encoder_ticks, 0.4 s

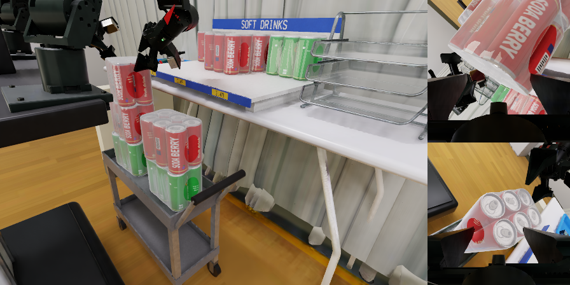R joints 28 115 63 -24 -52 60, 259 40 111, -27 76 -59, 55 62 55, 86. L joints 27 101 32 -27 61 64, 237 205 110, 31 -81 -50, 61 57 -55, 86. Camera -86 -667 205, 61 65 -45, 73 -68 2
2362,3352,2766,1780,1453,2734,86,2352,3200,2409,1740,2746,2772,86

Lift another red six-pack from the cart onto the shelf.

2371,3379,2773,1818,1435,2757,86,2331,3209,2377,1833,2763,2733,86
